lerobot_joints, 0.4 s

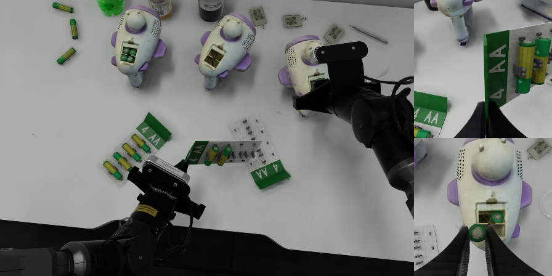R joints 15 94 -63 1 32 -6, 401 -205 179, 53 17 -83, 30 -95 -1, 13. L joints -75 96 -35 -86 -44 51, 230 32 129, 76 -25 -60, -38 -92 -9, 1. Camera 101 -30 863, 25 3 -97, 12 -99 0
{"right_j1.pos": 15.4, "right_j2.pos": 94.2, "right_j3.pos": -63.3, "right_j4.pos": 1.2, "right_j5.pos": 31.9, "right_j6.pos": -5.5, "right_grip.pos": 12, "left_j1.pos": -74.9, "left_j2.pos": 95.7, "left_j3.pos": -35.2, "left_j4.pos": -85.9, "left_j5.pos": -44.4, "left_j6.pos": 50.5, "left_grip.pos": 1}

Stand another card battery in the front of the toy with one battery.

{"right_j1.pos": 14.8, "right_j2.pos": 94.0, "right_j3.pos": -63.8, "right_j4.pos": 1.4, "right_j5.pos": 31.0, "right_j6.pos": -5.7, "right_grip.pos": 0, "left_j1.pos": -74.9, "left_j2.pos": 95.7, "left_j3.pos": -35.2, "left_j4.pos": -85.9, "left_j5.pos": -44.4, "left_j6.pos": 50.5, "left_grip.pos": 0}
